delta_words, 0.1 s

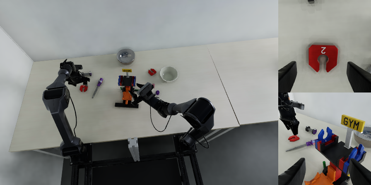R -38 812 461, -71 23 67, 69 1 72, 60. L -419 939 572, 0 100 9, 100 1 -2, 72. Camera 998, -1 88 47, 100 1 0

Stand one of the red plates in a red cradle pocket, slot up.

R right 0 open 1 L right 1 down 5 tipaway 0 open 1
